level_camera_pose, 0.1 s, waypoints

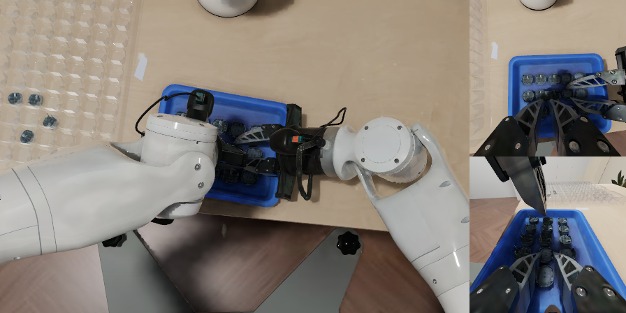R 29 853 164, -81 58 11, 13 0 99, 25. L -35 803 163, 8 96 28, 98 -2 -21, 8. Camera 869, 2 98 18, 100 -2 0
R507713291419558511513500599025 L491701291508596528598498479008

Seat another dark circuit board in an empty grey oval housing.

R507713291419557510512500599021 L499702290509596528598498478004
